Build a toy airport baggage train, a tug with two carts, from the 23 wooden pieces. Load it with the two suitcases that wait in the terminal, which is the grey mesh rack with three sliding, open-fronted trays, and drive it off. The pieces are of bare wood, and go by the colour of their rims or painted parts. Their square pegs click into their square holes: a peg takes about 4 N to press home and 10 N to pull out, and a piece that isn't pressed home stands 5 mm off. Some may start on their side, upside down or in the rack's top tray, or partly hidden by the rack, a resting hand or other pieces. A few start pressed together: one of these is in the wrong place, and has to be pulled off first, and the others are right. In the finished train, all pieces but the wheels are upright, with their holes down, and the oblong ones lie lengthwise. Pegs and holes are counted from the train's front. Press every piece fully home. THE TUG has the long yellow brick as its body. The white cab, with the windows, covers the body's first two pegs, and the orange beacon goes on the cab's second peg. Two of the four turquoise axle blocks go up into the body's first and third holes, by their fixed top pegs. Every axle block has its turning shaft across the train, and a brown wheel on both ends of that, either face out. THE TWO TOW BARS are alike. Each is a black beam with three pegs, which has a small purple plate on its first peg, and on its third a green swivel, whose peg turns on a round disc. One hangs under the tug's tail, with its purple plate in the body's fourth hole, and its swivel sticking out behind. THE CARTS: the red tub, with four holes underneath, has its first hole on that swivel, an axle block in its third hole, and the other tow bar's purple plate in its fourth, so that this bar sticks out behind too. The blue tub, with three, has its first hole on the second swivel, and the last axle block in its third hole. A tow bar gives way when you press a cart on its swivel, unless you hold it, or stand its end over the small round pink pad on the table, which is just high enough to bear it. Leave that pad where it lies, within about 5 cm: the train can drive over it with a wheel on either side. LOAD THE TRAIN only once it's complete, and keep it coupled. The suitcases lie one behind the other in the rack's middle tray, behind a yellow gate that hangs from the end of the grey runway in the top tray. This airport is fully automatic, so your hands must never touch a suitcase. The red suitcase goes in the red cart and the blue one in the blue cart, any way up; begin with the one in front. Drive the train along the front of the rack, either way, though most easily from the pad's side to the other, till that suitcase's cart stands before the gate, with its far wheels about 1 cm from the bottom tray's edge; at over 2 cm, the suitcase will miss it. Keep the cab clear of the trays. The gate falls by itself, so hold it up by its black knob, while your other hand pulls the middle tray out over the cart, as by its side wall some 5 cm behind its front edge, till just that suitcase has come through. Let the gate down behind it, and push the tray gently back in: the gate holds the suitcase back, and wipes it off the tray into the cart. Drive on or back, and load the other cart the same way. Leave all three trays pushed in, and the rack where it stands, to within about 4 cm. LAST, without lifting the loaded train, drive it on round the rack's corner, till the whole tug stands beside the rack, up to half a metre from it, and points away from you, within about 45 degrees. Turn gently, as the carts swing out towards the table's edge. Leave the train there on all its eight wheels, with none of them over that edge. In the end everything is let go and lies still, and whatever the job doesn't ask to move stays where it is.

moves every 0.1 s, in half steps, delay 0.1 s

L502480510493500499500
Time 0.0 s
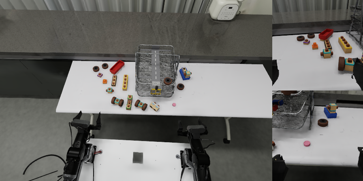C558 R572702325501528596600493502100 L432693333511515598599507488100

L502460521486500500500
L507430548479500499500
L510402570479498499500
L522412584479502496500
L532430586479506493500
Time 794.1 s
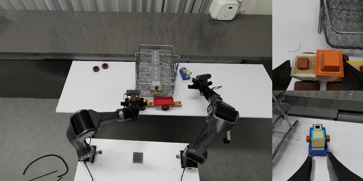C558 R597707401484540590598498518016 L493710363502570572600500498063

R496464504511500503500 L470528494495496509490
R496464504511500503500 L472530495495496509490
R496464504511498503500 L469530495495496509490
R496464504511498503500 L466530495493496507490
R496464504511500503500 L466530495493496507490
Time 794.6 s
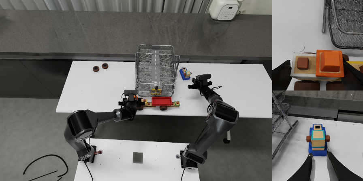C558 R597707401484540590598498518016 L490709363502570572600500498063

R496464504511500503500 L473530494493496507490
R497464503511498503500 L479530493493496507490
R496464504511498503500 L481530493493496507490
R496464504511500503500 L484530493495494509490
R496464504511500503500 L484530493495494509490
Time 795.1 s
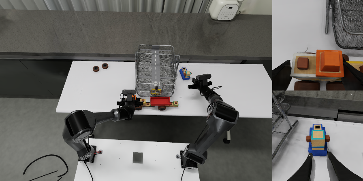C558 R597707401484540590598498518016 L488709363502570572600500497063

R496464504511498503500 L484530493493496507490
R496464504511498503500 L484530493495496509490
R496464504511498503500 L486530492495496509490
R496464504511500503500 L486530492493494507490
R496464504511500503500 L486530492493496507490
R496464504511498503500 L484530493493496507490
R496464504511498503500 L486530492493494507490
R496464504511500503500 L486530492493494507490
R496464504511498503500 L486530492493494507490
R496464504511498503500 L486530492493496507490
R496464504511500503500 L486530492493496507490
R496464504511500503500 L486528492493496507490
R496464504511498503500 L486528492493496507490
R496464504511498503500 L486528492493496507490
R496464504511500503500 L486528492493496507490
R496464504511500503500 L486528492493496507490
R496464504511498503500 L486528492493496507490
R496464504511498503500 L486528492493496507490
R496464504513500501500 L486528492493496507490
R497464506513500501500 L486528492493496507490
R493466516516496504540 L486528492493496507522
R488470524518494504540 L486528492493496507522
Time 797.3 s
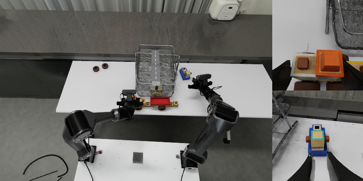C558 R597706401485540591598498518024 L488710363502570572600500497066

R487498534518494504540 L490514490493496507514
R488526541516496504522 L497488492
R491520533513498504509 L501478496
R491524530511500503500 L501462487
R491526533513500501500 L505448477
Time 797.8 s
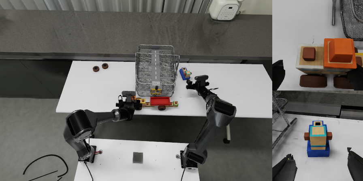C558 R597715406483538591598499519071 L485713361497573568600505498083

R492512528514500500500 L507452479506498497500
R494506524514500500500 L504448476504498496500
R494500524516500501500 L501442473
R493484521517498500500 L488424486503494497500
R493470516517498500500 L479412502504492498500
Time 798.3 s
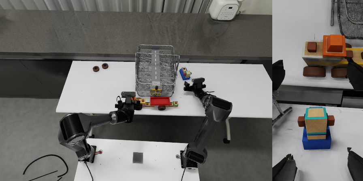C558 R597727409484540590599500517071 L485705356497573569600504499083

R492458514517498500500 L476418510504492498500
R492454514517498500500 L468420516504492498490
R493454513516496501500 L459420519503492497490
R493456513516496501500 L462426519503494497495
R492456512516496501500 L460450536503492497500
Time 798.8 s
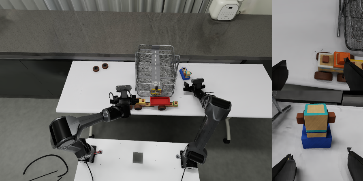C558 R597728409485539591599499517071 L479691357494572569600504505074

R490458510516496501500 L456474555503492497500
R490458510516496501500 L460486559503492497500
R490458510516496501500 L465492563504494496500
R490458510516496501500 L471496571506496494500
R490456510516496501500 L472500573506496494500
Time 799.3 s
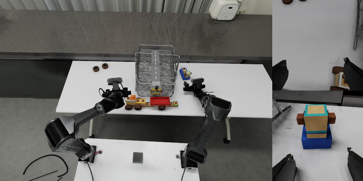C558 R596727410484538591598499517071 L467688366486573567599506514074

R493462507513498501500 L471502577506496494500
R496466507511498500500 L469502579507496493500
R496468507510498498500 L472502576507496493500
R496466507511498500500 L471500577507496493500
R496466507511498500500 L469498579507496493500
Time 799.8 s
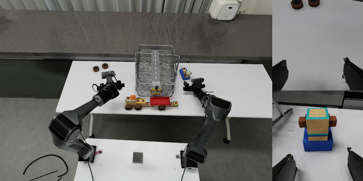C558 R596727410484537591598499518071 L456691379481573565597506522074

R496466507511498500500 L471496577507498493500
R496466507510498498500 L469496579508498494500
R496466507510498498500 L469494581510496493500
R496470507508500500500 L471494580510496493500
R494472506508500500500 L469492581511496491500
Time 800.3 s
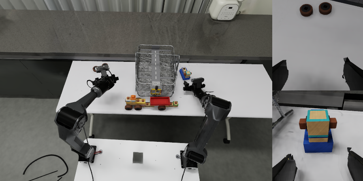C558 R596726410483536592598499518071 L444695394475574563595506530074

R497474506508500500500 L468490583511496491500
R499474504508500500500 L469486581511496491500
R499476504507498498500 L468484583513496493500
R496476504507498498500 L467482584513496493500
R496476504506498500500 L468480583514496491500
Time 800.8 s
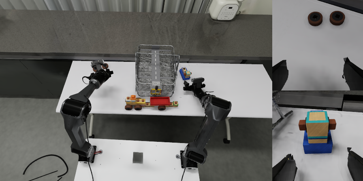C558 R596726410484536592598499518071 L435699406471575560593507537074

R496476504506498500500 L469480584515498493500
R496476504507498498500 L471480586517498491500
R496476504507498498500 L475478581518498492500
R496476504507498498500 L482486582518498492500
R496476504506498500500 L489496584521500492500
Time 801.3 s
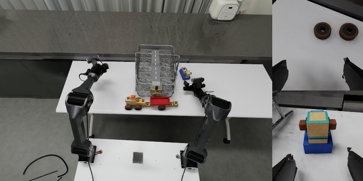C558 R596726410484536592598499518071 L425705419468575557590506543074

R496476504506500500500 L495496578521502492500
R496476504506500500500 L495496575521502492500
R496478504507498498500 L498488572522502494500
R499480504506500500500 L499480568522502494500
R499478504506500500500 L500472561522502494500
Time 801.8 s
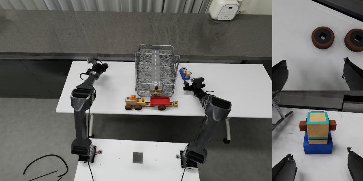C558 R596725410484536592598499518071 L421717429466576556589506546074

R497480503506500500500 L504456551524504495500
R497480503506500500500 L505450547524504495500
R497480503506500500500 L507446545524504495500
R499480504506500500500 L507444545524504495500
R499480504506500500500 L507444542524506495500
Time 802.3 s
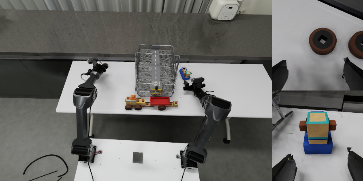C558 R596725410484536592598499518071 L419723433466576555588506547074

R497482503 L507442539524506495500
R497482503 L508442541524506495500
R497482503 L507440542524504495500
R499484501 L508438541524504495500
R499484501 L509432537524504495500
